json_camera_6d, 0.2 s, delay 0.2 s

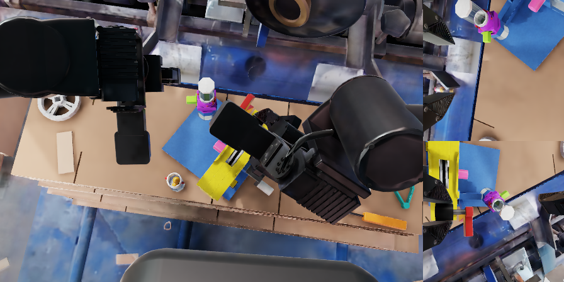R 81 -26 653, -14 -31 94, 57 -80 -18, 26. L -116 -117 687, -1 -13 99, -100 3 -1, 69. Camera 773, 0 -25 -97
{"right": {"position": [0.081, -0.026, 0.653], "rotation": [-0.807, -0.512, -0.293, 0.572, -0.801, -0.178], "gripper": 0.026}, "left": {"position": [-0.116, -0.117, 0.687], "rotation": [0.026, 0.991, 0.128, -1.000, 0.027, -0.007], "gripper": 0.069}}

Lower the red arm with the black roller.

{"right": {"position": [0.058, 0.015, 0.693], "rotation": [-0.782, -0.549, -0.295, 0.588, -0.807, -0.056], "gripper": 0.020}, "left": {"position": [-0.116, -0.117, 0.687], "rotation": [0.026, 0.991, 0.128, -1.000, 0.028, -0.007], "gripper": 0.069}}
